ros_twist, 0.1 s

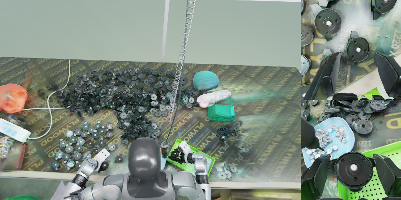R 199 -144 68, 39 74 -55, 70 -63 -35, 61. L 153 253 47, 28 -20 -94, -68 -73 -4, 49. Camera -143 1 1114, 57 -2 -82, -2 -100 1

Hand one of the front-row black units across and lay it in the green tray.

right_twist: {linear: {x: -0.002, y: -0.001, z: -0.004}, angular: {x: 0.00, y: 0.00, z: 0.00}}
right_gripper: {position: 0.020}
left_twist: {linear: {x: 0.001, y: -0.001, z: -0.004}, angular: {x: 0.00, y: 0.00, z: 0.00}}
left_gripper: {position: 0.049}
